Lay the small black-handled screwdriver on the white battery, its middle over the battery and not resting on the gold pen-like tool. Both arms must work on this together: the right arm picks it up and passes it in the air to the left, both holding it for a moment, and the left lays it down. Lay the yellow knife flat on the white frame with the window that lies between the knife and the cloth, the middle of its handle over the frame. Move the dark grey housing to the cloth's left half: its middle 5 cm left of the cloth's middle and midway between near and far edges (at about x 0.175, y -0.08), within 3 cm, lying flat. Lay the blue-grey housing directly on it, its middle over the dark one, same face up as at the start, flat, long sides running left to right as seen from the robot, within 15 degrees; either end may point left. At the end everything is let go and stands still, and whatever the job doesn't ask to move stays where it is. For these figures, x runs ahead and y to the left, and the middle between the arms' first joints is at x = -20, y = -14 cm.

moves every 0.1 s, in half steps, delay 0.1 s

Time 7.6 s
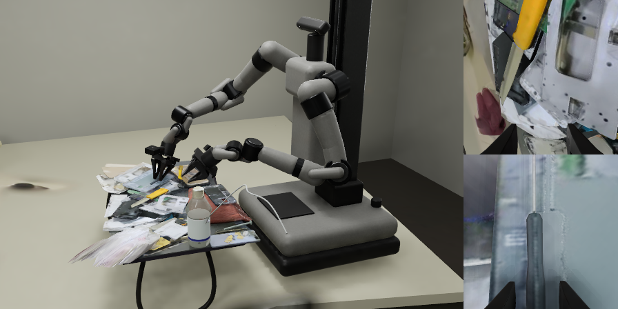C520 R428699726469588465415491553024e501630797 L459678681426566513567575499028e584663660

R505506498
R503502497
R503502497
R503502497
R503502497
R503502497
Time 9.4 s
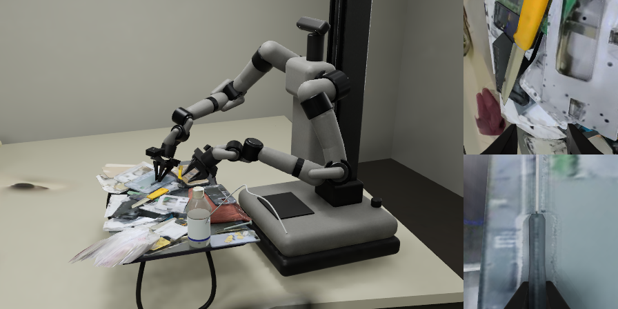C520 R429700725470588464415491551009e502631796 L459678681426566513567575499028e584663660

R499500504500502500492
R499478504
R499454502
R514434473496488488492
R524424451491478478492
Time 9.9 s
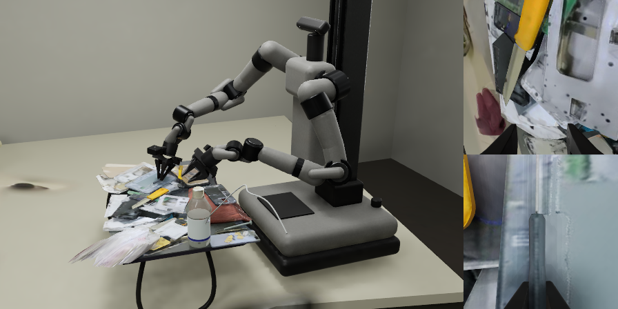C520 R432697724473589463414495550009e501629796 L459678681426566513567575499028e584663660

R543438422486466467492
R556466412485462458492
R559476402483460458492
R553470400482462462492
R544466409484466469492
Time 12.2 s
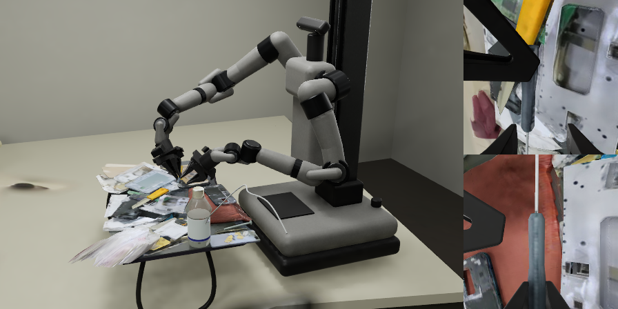C520 R453683691543575450414550500009e491616772 L456682684426566514567574503028e582665662

L473506503
L480510501
L488504498498500499472
L494498498498500499472
L498498499498500499487
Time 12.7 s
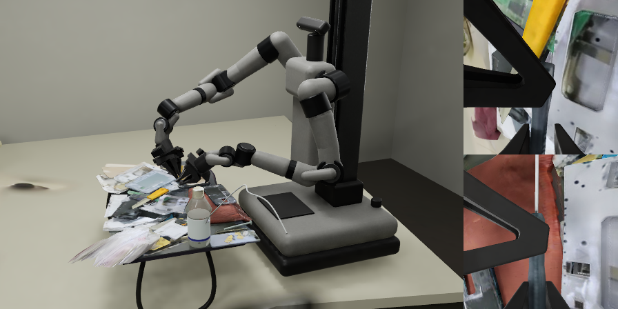C520 R454684691544575450414551500009e491616772 L452683685424564513565576504009e579665664

L498498499498502499492
L498498499498502499492
L499498497498500499492
hold
hold
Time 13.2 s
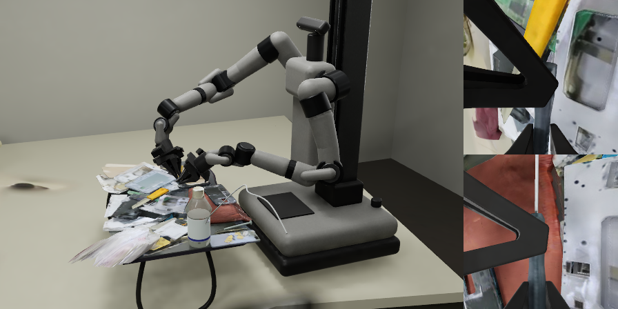C520 R454683691544575450414550500009e491616772 L452683685425565513566575504009e578665664

hold
hold
R500502500500502500514
R500500500500500500513
R499502502500500500510
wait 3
R490488511501502503500 L502504477504494495493
R479476522502504505500 L503504456507488488493
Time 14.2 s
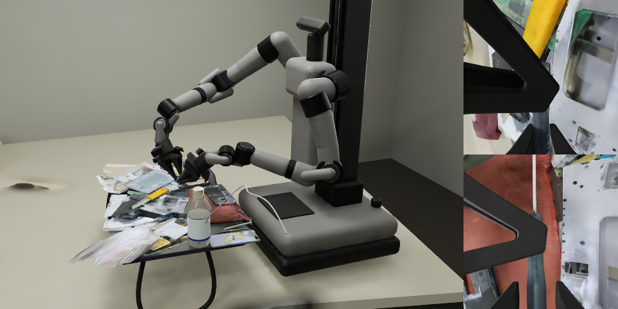C520 R453683691543575450413550500020e491616773 L452684684425565513566575504008e577665664

R469486527507512515534 L506506419511478474493
R463498527510520525534 L507506398514472467493
R468508523509522527521 L500506396517466466493
R474518525511522523500 L499516410518466462493
R476524525513520524500 L496524422521466461493
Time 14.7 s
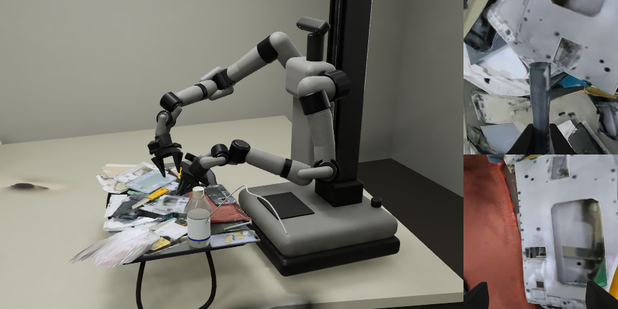C520 R445682696520585451406531516053e492617778 L454688660446584505581550532008e570662661

R475522521512520526500 L491522424520464463493
R476520519510520525500 L487522436520464463493
R477520522511522523500 L487524442518466462493
R477522522511522523500 L487516448515472469493e430444475
R479522518511520523500 L488510457513476475493e440440472
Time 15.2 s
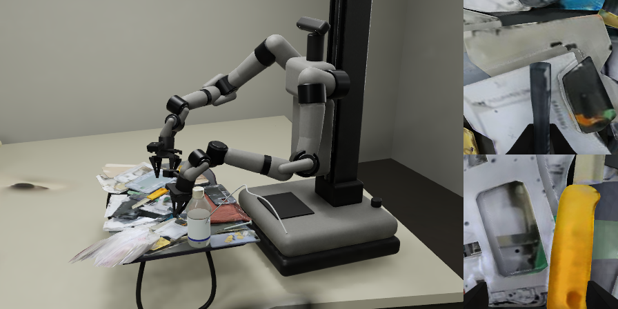C520 R438686700493590458406508534053e494623781 L454696644474596507578517561008e556656660

R487518512508514518500 L490504469506484483493
R492512505506510513500 L495504479505488487493
R496502501502506507500 L494500498506496496493
L497500503e496488492
Le499492491
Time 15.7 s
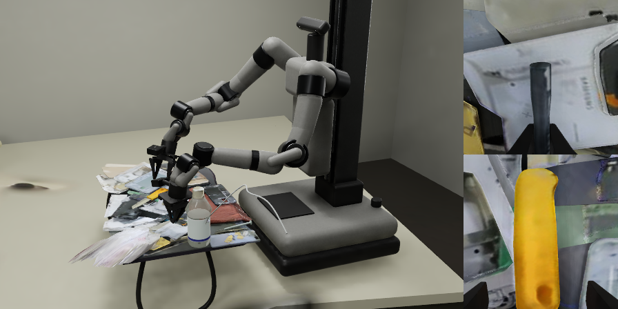C520 R436690703478590463410496543053e496629782 L453698638485598510572504570008e547647657

L499496496
L502498494
L502500494
L503502497
hold
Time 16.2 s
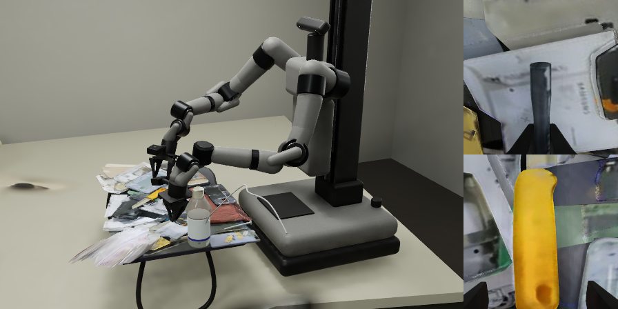C520 R436690703478591464410495543053e496630782 L452697639484598511572504570008e547646656

hold
hold
L499514504499500497493
L497528509499498496493
L498530512
L493520519e491486497
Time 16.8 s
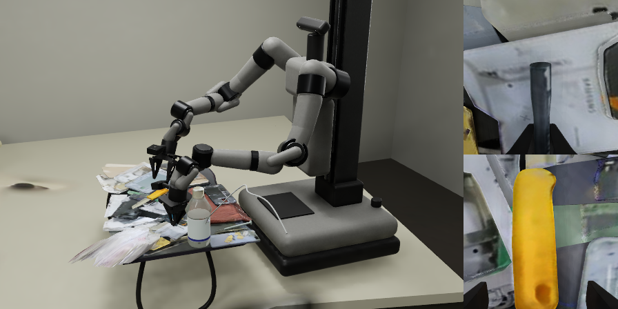C520 R435690703478591464410495543053e496630782 L453702638486599510571503571008e546646656

L494516511e493484491
L499516502
L500506489498500499517
L498500495498500499517
L496496499500500500513
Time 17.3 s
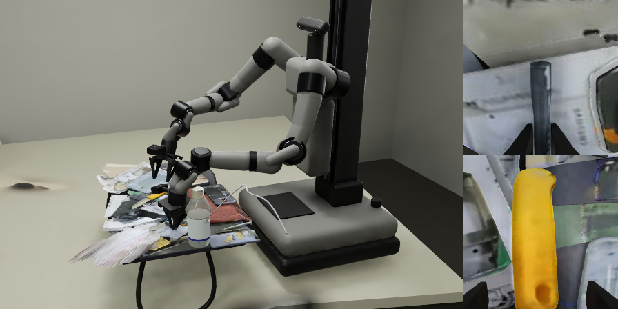C520 R435690703478591464410495543053e496630781 L452705641487599510571502570016e545645656

L497496501
hold
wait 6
R497522490503498499500 L501476504
R492542482 L502452507
R494552475501496496500 L519414518499506502500
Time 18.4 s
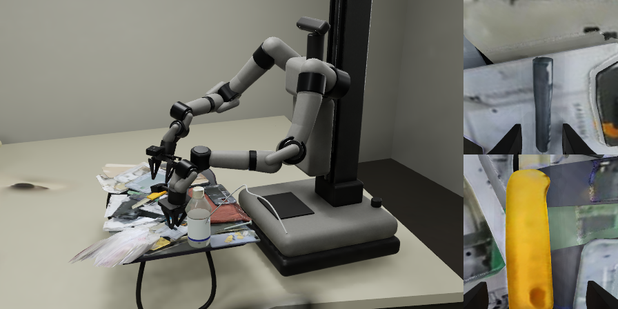C520 R433693702477591466410493544053e496630779 L452700641487598511571502571023e548643653

R498548471 L540394531497512501500e542458432
R498538476 L584430543498522499500e579462418
R499528480 L621468546501530496500
R502516488501498498460 L642498549502532494540
R505506493501498498460 L645514557503534492540
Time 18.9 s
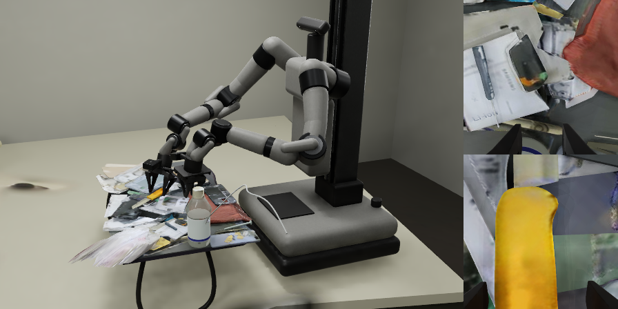C520 R432702698478591466410494543046e496632773 L468681652485598513582505556030e561637640

R506502496499498497461 L624510551502530494540e592458453
R504502499499498497466 L602502541501524496534e571442456
R504502499499498497466 L570498519499516497522
R504504499501498498466 L547500517499512497508
L528508510501506498500
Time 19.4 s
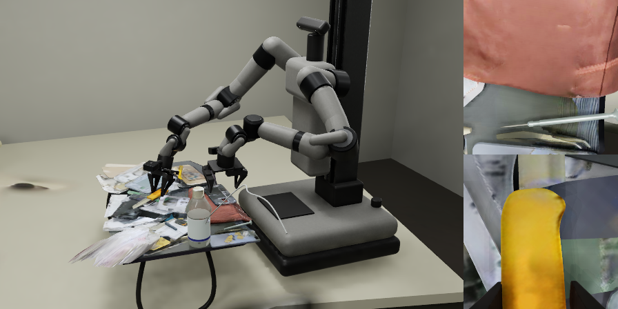C520 R433702697479592466410495543035e496632772 L493682663492598517593501537088e580630631

L514504509e505482493
L504502506e498484495
hold
hold
hold
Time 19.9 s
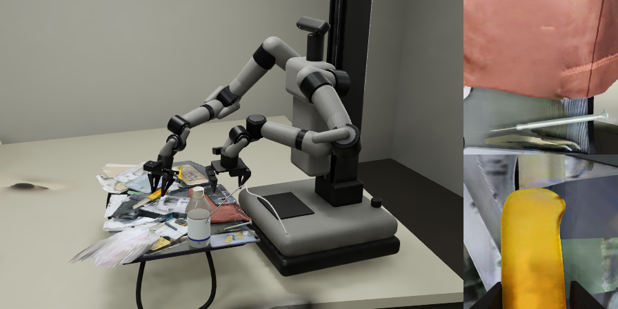C520 R433702698479592466409495542035e496631772 L494682664492598518593501536088e582628630

L504504501
hold
R503474499
R505450498500496500490
R541450476499470504490
R571468462499448504490
R585490459499442504490
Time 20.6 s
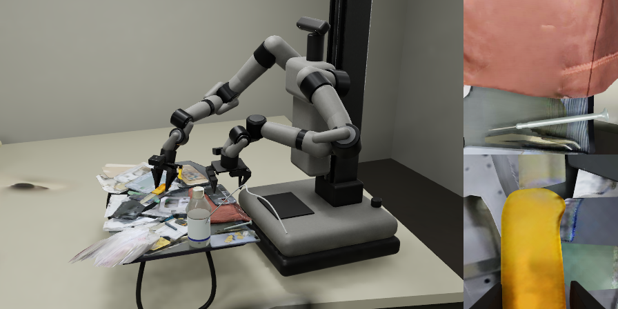C520 R443696692487592462403495522035e495627775 L494682664492598518593501536088e582628630

R572496467500448506490
R537510480500468506490
R513528488499486504490
R501532496
R505526493
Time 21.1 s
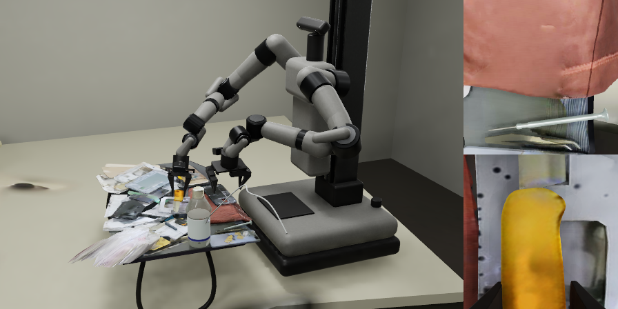C520 R452701689494592461400492497035e495625777 L494682664492598518593501536088e582628630

R506510489498498499518
R502498490498498499518
R502498494498500499516
R500496494
R500496494
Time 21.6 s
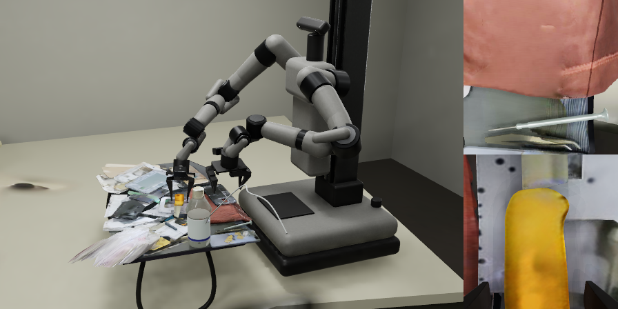C520 R453703688495592460400493497051e495626776 L494682664492598518593501536088e582628630

R499496496
R499496496
R499496496
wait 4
R499480504 L497510525
R500460506 L493518549
R490430526501498504500 L482528589e448520521
